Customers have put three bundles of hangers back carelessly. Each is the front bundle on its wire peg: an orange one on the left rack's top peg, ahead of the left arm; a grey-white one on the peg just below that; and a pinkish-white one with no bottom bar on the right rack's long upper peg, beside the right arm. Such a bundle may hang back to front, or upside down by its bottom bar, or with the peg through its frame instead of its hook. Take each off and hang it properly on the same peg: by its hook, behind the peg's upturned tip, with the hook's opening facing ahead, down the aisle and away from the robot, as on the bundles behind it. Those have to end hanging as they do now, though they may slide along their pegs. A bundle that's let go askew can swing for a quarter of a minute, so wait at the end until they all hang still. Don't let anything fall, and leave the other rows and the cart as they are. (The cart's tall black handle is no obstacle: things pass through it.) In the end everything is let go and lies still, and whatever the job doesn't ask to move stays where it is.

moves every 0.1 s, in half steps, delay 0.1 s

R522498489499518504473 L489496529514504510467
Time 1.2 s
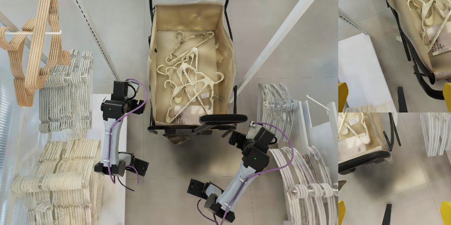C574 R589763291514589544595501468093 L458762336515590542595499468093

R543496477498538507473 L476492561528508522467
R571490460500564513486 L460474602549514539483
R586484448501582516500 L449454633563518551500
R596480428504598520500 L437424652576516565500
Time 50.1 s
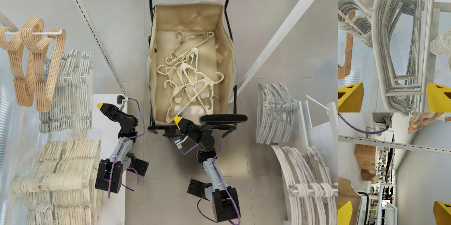C574 R507765316422491563497402483079 L416771333412492547496600509060

L511456509523512499500
L511460507521512499500
L508470504515510501500
L505482503509506501500
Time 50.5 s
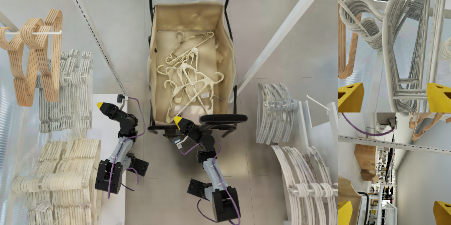C574 R507765316422491563497402483079 L417767334413490549497599515060

L503492503
L503494503
L503496503
L503496503
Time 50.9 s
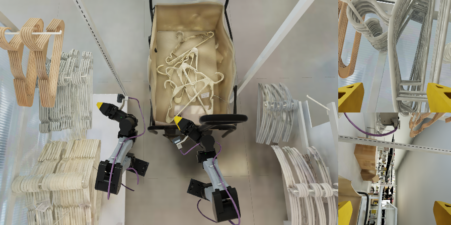C574 R507766316422491563497402483079 L417766334414488550497598519060

L503496503
L503498503
L503498503
L503498503
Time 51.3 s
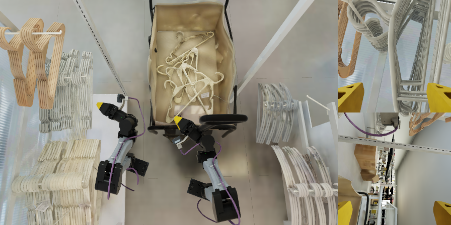C574 R507766316422491563497402483079 L417766333414488550497598519060

L503498503
L503498503
L503498503
hold
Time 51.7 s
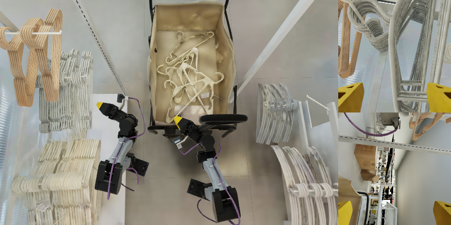C574 R507766316422491563497402483079 L417765334414488550497598519060

hold
hold
hold
hold
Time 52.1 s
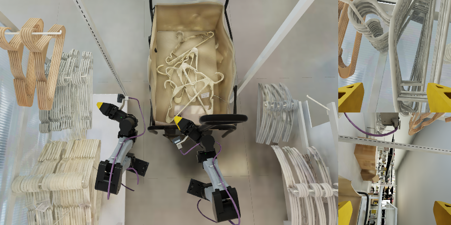C574 R507766316422491563497402483079 L417765334414488550497598519060

hold
hold
hold
hold
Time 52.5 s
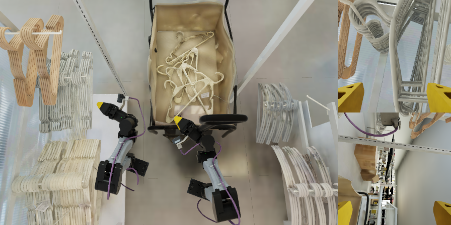C574 R507766316422491563497402483079 L418765334415488550497598519060

hold
hold
hold
hold
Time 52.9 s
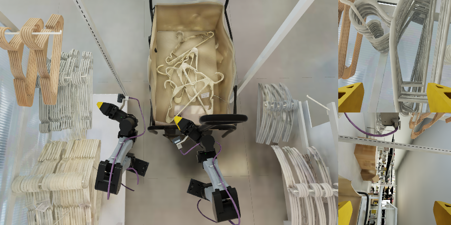C574 R507766316422491563497402483079 L418765334415488550497598519060

hold
hold
hold
hold
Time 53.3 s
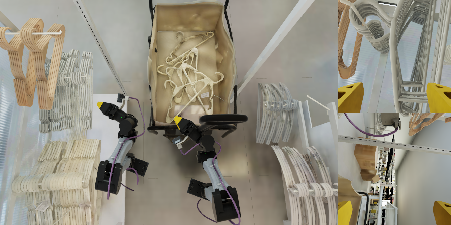C574 R507766316422491563497402483079 L418765334415488550497598519060

hold
hold
hold
hold
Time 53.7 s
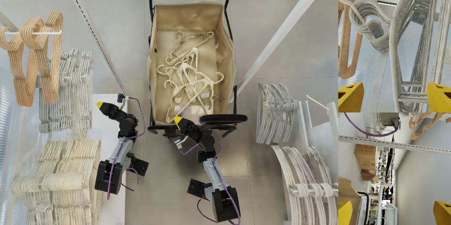C574 R507766316422491563497402483079 L418765334415488550497598519060

hold
hold
hold
hold
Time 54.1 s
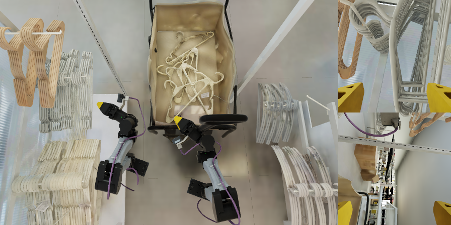C574 R507766316422491563497402483079 L418765334415488550497598519060

hold
hold
hold
hold
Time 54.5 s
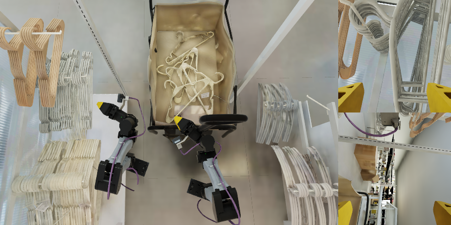C574 R507766316422491563497402483079 L418765334415488550497598519060

hold
hold
hold
hold
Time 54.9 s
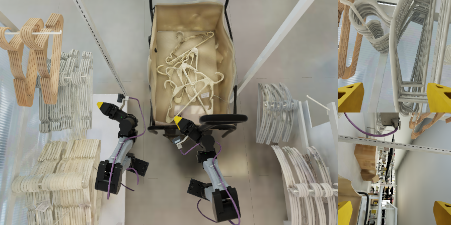C574 R507766316422491563497402483079 L418765334415488550497598519060

hold
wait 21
L488496508
L474492517499502498500
L453490537497504497500
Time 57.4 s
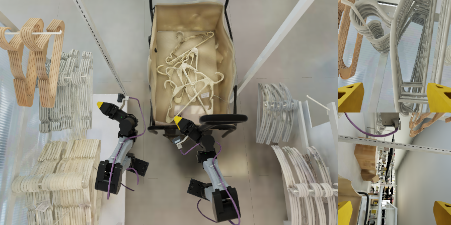C574 R507766316422491563497402483079 L418765334415488551497598519060

L436494549492504496500
L434498554492508496500
L437504559491512497500
L446514558490512495500
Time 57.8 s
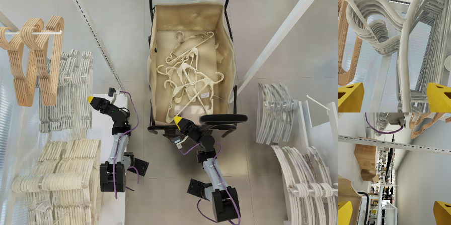C574 R507766316422491563497402483079 L407760340413487548497598521060

L450512552492512496500
L457510542494510496500
L460508532497506497500
L475508521499504496460
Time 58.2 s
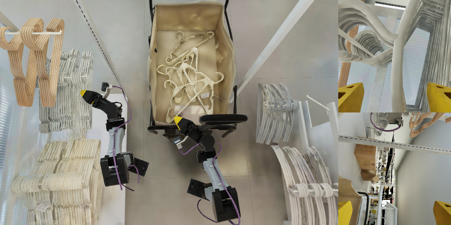C574 R507766316422491563497402483079 L399760347415489552499598518060

L487508513499504496460
L493508504499502498460
L493506498499500498479
L491504497499498498493
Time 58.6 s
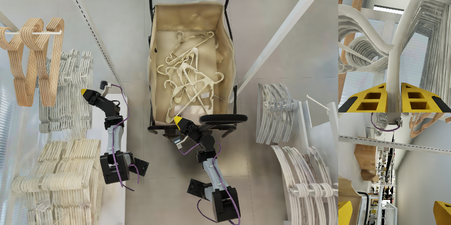C574 R507766316422491563497402483079 L397761350416490554500598518006

L492506496499498498495
L492506496
L492506496
L492466490506498500496
L494428483515498501496
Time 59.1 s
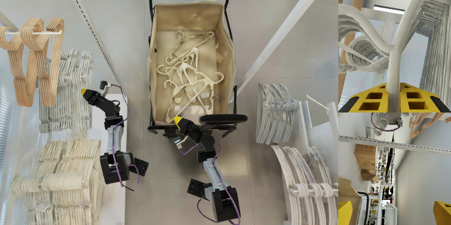C574 R507766316422491563497402483079 L397761350416490554500598518005

L499414477515494499496
L504404467517490501496
L509416463508488499496
L508440461497484499496
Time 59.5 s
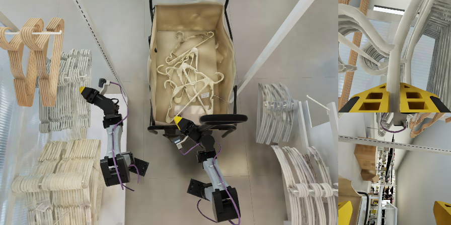C574 R507766316422491563497402483079 L397755350416490554500598518005

L513458464489484497496
L516466465485482499496
L520466464483484499496
L521462461484484501496
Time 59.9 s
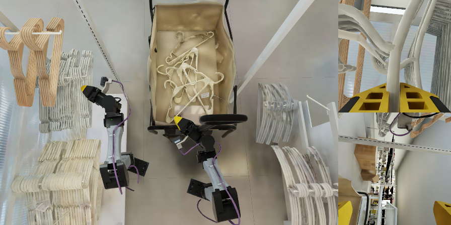C574 R507766316422491563497402483079 L401750349415495553501600509005

L520460458483484506496
L518460458483484506496
L513462458482484508496
L511462458480482509497
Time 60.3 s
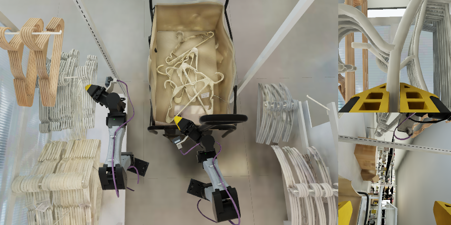C574 R507766316422491563497402483079 L407748349415501553498600496005

L509462457478482511497
L509462457478482511497
L511460456478484511497
L513456456479484513497
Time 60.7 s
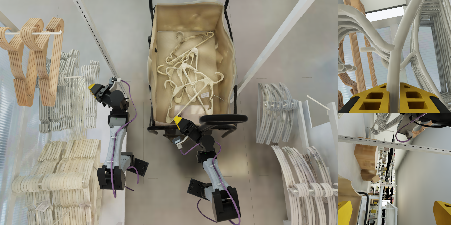C574 R507766316422491563497402483079 L411747348414504552493598482004

L518448452481490513497
L523442448485492511497
L529446448492504503497
L535456453502512493497
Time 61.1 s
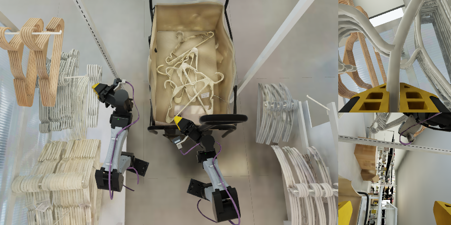C574 R507766316422491563497402483079 L417742347416505554487595471004

L535478459505520484497
L535498467507526477497
L535506480515528470497
L537504490522530463497
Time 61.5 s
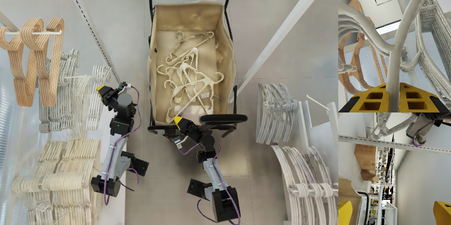C574 R507766316422491563497402483079 L424740343424510564489595472004

L546496504533532447497
L555488513541536434497
L569498523537540422497
L578512533528542419497
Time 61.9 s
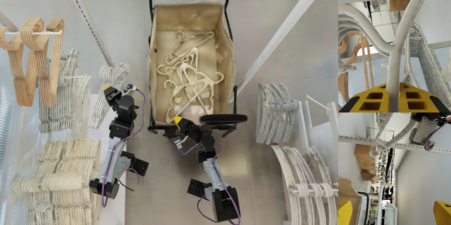C574 R507766316422491563497402483079 L432743346440519578507598481004

L587530528513542418497
L592540524502540417497
L596550510487538418497
L596554498479536417497
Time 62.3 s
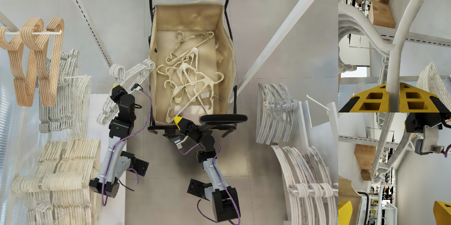C574 R507766316422491563497402483079 L444750351468535588539590478004

L598548478468532416497
L600542465460530412497
L597530451455526416497
L592522442454522418497
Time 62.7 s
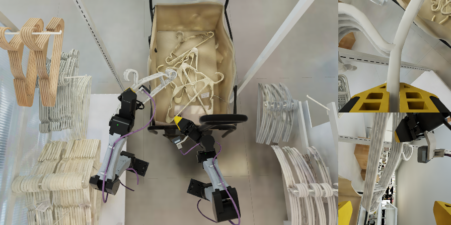C574 R507766316422491563497402483079 L459760348501558582562564454004

L578512438454516427497
L566504438455510435497
L552496447461506447497
L544492454468504456497
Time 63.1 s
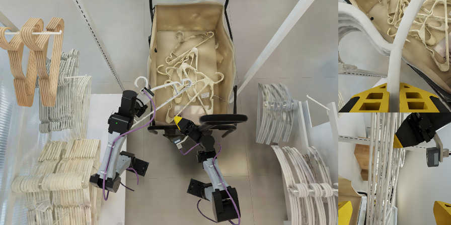C574 R507766316422491563497402483079 L470763340529570565572529437004

L527490468479502469497
L515490480489500478497
L503496491494498489497
L496504495497496497497
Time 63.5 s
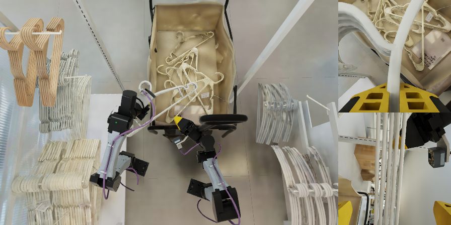C574 R507766316422491563497402483079 L475764336539573556573512433004

L495504497
L495502497
L495502497
L495502497
L495502497
L495502497
L495502497
L496502499
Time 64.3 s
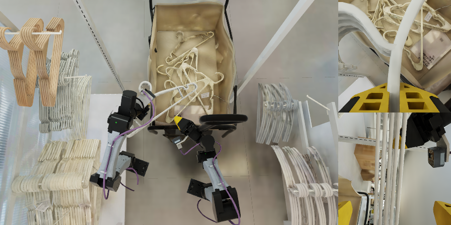C574 R507766316422491563497402483079 L475764335539573555573511433004

L496502499
L497502497
hold
hold
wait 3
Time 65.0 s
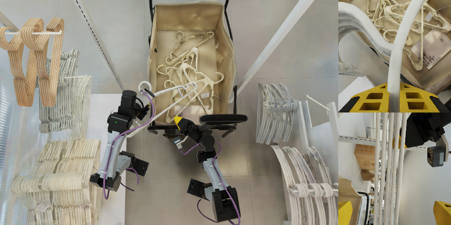C574 R507766316422491563497402483079 L474765335539574555574511434004

hold
hold
hold
hold
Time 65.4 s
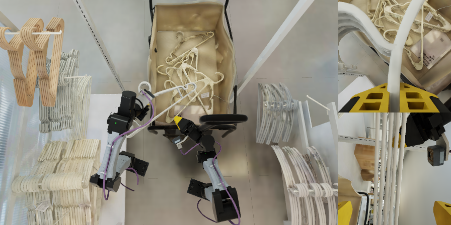C574 R507766316422491563497402483079 L474764335539573556574511434004

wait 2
R480494517499500504500
R460490537499500511500
R442486553499500515500
R441468562502502518500
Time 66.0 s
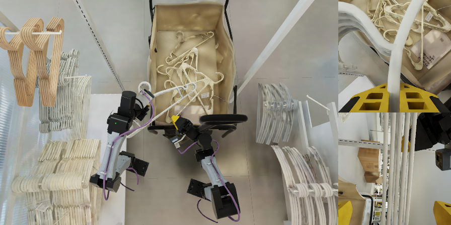C574 R503770319421494561498401488079 L474764335539573556574511434004

R449460557505504515500
R454462553506506511500
R464464544506506506500
R467466540506506506500
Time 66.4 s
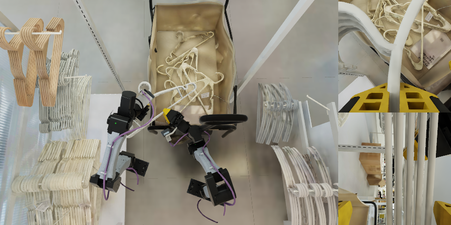C574 R493770327421493561501400490079 L474764335539573556574511434004

R482470527506506504460
R492478520505504503460
R500482513503504503460
R501492510501504502460 L503494501
